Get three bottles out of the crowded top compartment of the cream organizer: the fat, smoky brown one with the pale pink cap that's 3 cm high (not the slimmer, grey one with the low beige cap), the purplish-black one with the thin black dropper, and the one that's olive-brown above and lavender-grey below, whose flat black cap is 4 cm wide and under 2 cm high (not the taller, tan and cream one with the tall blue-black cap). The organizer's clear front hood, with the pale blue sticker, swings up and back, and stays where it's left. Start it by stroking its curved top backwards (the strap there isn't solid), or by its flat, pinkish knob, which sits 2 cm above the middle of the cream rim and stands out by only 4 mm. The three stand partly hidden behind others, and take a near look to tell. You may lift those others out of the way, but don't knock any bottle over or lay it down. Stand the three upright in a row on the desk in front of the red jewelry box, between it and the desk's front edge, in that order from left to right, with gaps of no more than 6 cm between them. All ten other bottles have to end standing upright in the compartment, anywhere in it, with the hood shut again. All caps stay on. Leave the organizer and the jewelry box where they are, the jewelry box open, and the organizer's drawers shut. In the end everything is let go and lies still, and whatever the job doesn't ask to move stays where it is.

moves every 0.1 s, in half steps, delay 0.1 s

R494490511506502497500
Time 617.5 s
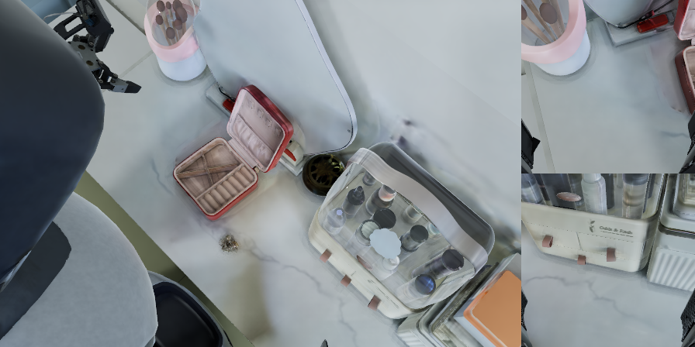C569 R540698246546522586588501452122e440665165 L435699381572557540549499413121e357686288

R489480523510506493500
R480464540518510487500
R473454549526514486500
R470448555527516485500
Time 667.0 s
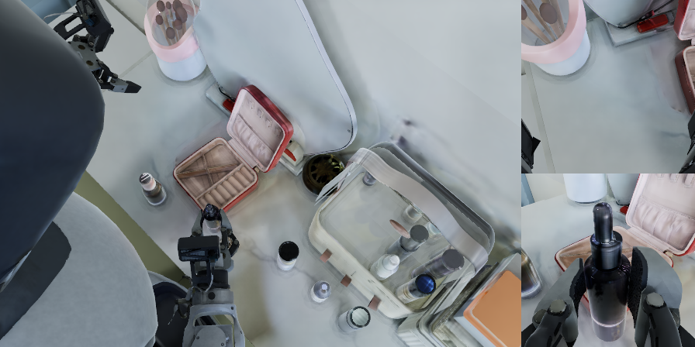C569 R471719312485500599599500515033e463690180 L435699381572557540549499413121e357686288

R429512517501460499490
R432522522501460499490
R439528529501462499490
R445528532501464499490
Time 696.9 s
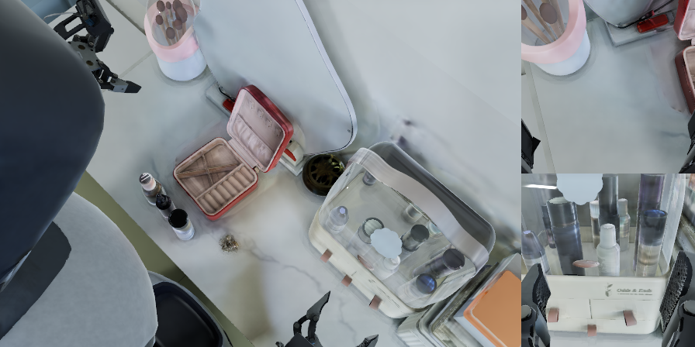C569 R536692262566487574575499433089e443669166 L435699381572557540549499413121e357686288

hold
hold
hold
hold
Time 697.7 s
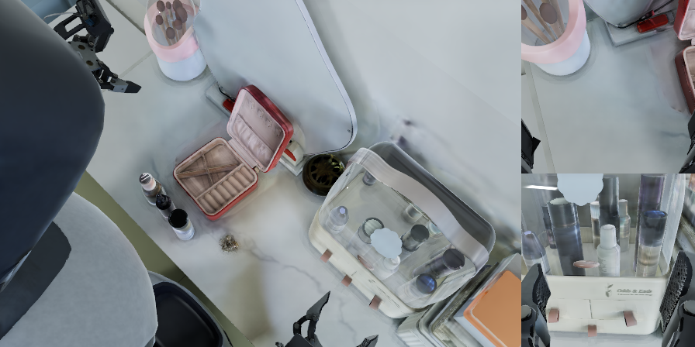C569 R536692262566486574575499434089e443669166 L435699381572557540549499413121e357686288

done
